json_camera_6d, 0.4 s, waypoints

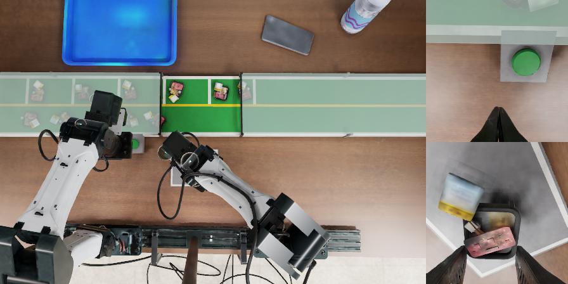R -27 82 959, 0 14 99, 54 -83 12, 37. L -248 20 906, -3 15 99, 100 0 3, 0. Camera 998, 2 -12 -99
{"right": {"position": [-0.027, 0.082, 0.959], "rotation": [-0.839, -0.539, 0.079, 0.545, -0.830, 0.118], "gripper": 0.037}, "left": {"position": [-0.248, 0.020, 0.906], "rotation": [0.001, -0.989, 0.148, 1.000, 0.005, 0.026], "gripper": 0.000}}

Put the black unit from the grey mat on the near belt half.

{"right": {"position": [-0.028, -0.028, 0.920], "rotation": [-0.829, -0.559, 0.032, 0.559, -0.823, 0.101], "gripper": 0.026}, "left": {"position": [-0.248, 0.020, 0.906], "rotation": [0.001, -0.989, 0.149, 1.000, 0.005, 0.026], "gripper": 0.000}}
